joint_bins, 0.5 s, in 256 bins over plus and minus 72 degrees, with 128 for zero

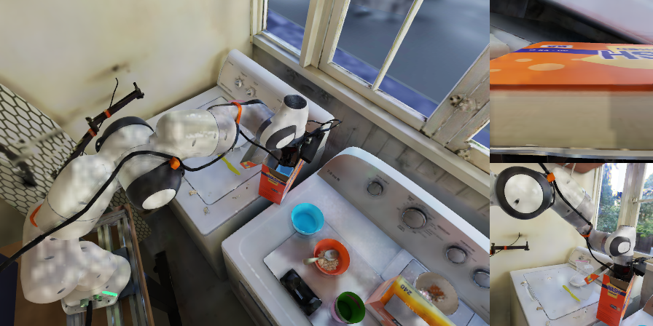R joints 0 43 11 -79 -7 128 -114, 752 111 86, 10 4 -99, -80 -59 -10, 13. Camera 350 -367 923, 24 53 -81, 91 -41 0

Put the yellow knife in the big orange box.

127 124 129 129 128 123 128 37
